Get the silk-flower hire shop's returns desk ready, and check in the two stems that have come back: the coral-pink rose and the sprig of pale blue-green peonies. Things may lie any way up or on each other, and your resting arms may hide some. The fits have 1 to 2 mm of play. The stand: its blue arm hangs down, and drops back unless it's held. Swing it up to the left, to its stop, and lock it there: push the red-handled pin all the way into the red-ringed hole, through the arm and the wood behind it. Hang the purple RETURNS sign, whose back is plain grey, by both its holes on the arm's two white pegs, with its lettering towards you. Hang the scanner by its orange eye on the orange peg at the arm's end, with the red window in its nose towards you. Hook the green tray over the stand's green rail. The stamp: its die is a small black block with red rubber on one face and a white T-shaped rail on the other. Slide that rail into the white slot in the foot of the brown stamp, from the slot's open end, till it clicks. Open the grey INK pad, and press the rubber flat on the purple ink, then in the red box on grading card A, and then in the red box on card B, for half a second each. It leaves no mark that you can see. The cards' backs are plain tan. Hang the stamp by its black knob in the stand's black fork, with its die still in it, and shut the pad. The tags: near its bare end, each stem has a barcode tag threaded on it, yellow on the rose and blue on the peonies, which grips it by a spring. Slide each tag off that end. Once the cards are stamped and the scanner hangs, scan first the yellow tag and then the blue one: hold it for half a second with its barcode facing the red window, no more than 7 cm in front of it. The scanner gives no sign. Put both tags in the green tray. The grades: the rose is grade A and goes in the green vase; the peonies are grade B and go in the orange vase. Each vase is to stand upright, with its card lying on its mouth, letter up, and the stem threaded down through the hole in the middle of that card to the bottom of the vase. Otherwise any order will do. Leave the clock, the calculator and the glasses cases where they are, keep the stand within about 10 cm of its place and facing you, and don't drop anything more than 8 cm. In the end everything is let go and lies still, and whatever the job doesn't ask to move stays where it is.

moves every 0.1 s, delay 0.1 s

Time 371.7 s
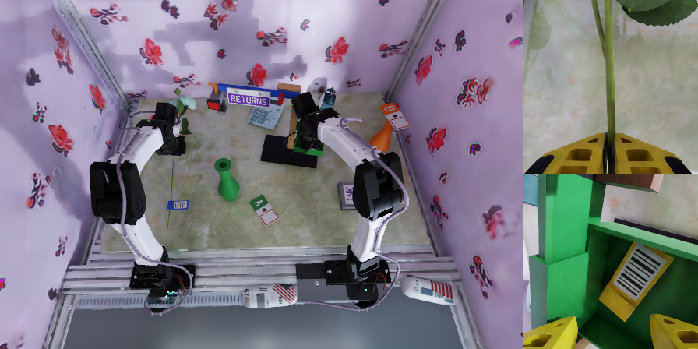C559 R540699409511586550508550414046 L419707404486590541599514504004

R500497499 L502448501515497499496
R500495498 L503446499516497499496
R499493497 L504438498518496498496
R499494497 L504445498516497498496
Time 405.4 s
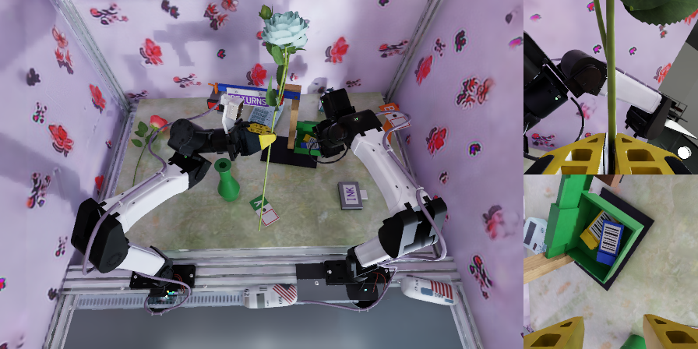C559 R542676384483586549536552422037 L508624351596474489477454414004

R470459490522473512500
R471458489523473512500
R471457487524473511500
R472455485525473511500
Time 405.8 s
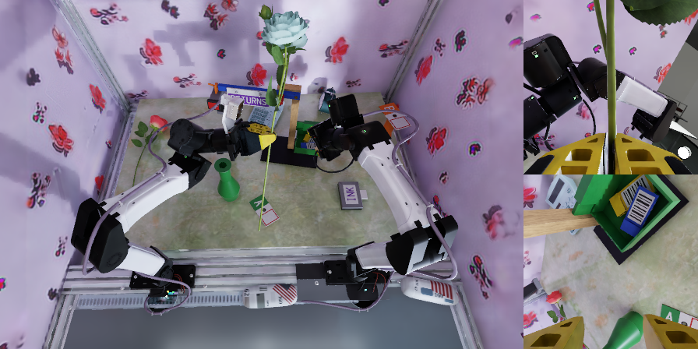C559 R536670381465576555547565440037 L508624351596474489477454414004

R473454483526473510500
R474454481527474509500
R475454480528474509500
R476453478528474509500
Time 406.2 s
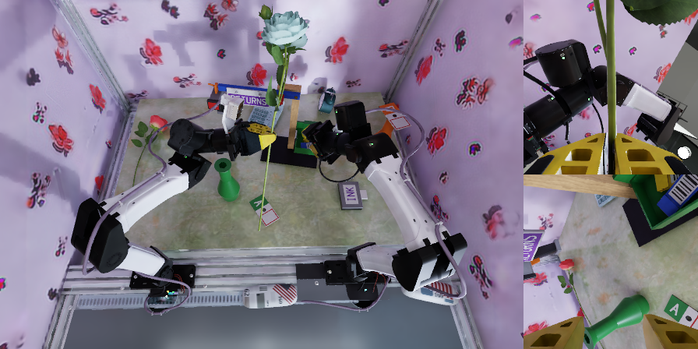C559 R531664377450564559555576464037 L508624351596474489477454414004

R477452477529474508500
R478452475530475508500
R480453472531475507500
R481453470531475507500
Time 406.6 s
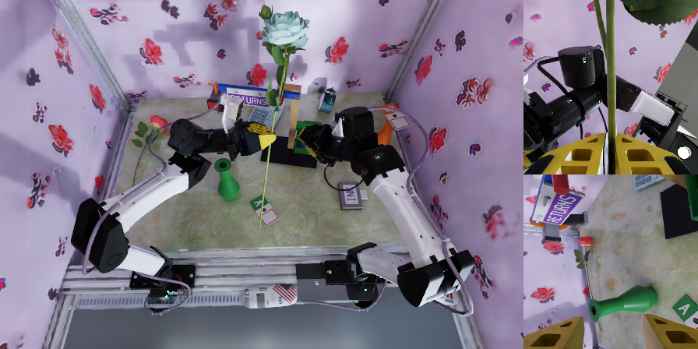C559 R527658371437551558557582491037 L508624351596474489477454414004

R482453469532475507500
R483454467533476507500
R484455465533476506500
R486455463534477506500
